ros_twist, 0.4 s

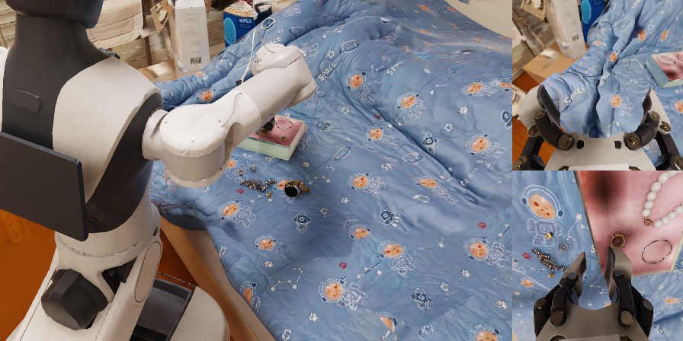R 535 -160 95, 3 15 -99, 97 -22 0, 28. L 456 230 216, 95 -17 -25, -17 -99 3, 126. Camera -601 -613 1041, 68 28 -67, 38 -93 0

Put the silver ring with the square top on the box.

right_twist: {linear: {x: -0.047, y: -0.010, z: 0.002}, angular: {x: 0.12, y: 0.03, z: 0.72}}
right_gripper: {position: 0.023}
left_twist: {linear: {x: 0.000, y: 0.000, z: 0.000}, angular: {x: 0.00, y: 0.00, z: 0.00}}
left_gripper: {position: 0.126}
